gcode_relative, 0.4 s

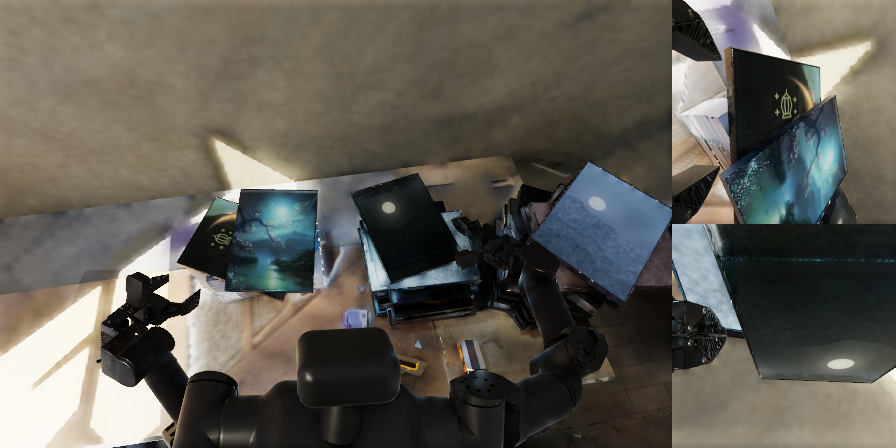R 619 -393 238, 78 35 -53, 48 21 85, 0. L 371 434 295, 72 -33 -60, -41 -91 1, 103. Camera -12 12 1349, 48 0 -88, 1 -100 1

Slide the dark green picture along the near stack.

T1 G91 G1 X3.7 Y-1.8 Z-27.2 A0.0 B0.0 C0.1 S0.0
